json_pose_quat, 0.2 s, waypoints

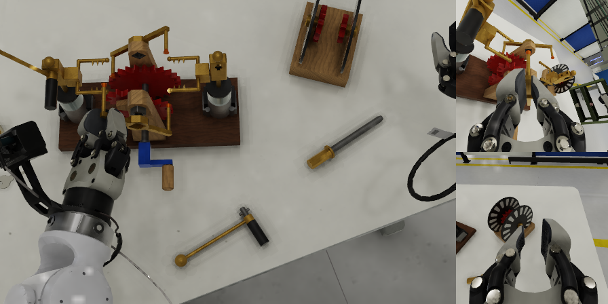R 498 -324 205, 97 15 -21, 15 -99 0, 22. L 527 102 174, 89 -43 -18, -18 -67 72, 7. Camera 204 50 925, 30 -9 -95, -29 -96 0
{"right": {"position": [0.498, -0.324, 0.205], "rotation": [0.047, -0.776, -0.058, -0.626], "gripper": 0.022}, "left": {"position": [0.527, 0.102, 0.174], "rotation": [0.378, 0.756, 0.141, 0.515], "gripper": 0.007}}

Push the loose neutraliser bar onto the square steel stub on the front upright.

{"left": {"position": [0.530, 0.101, 0.172], "rotation": [0.376, 0.756, 0.138, 0.518], "gripper": 0.000}}
